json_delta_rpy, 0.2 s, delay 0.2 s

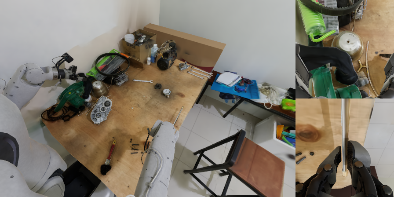R 378 -435 52, 0 0 -100, 3 -100 0, 9. L 460 234 222, 81 -15 -56, -17 -99 1, 121. Camera 190 -482 770, 50 34 -79, 56 -83 0

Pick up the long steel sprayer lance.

{"right": {"position": {"x": 11.7, "y": -12.9, "z": -1.4}, "rotation": {"roll": 0.0, "pitch": -0.1, "yaw": 6.6}, "grip": 0.00}}
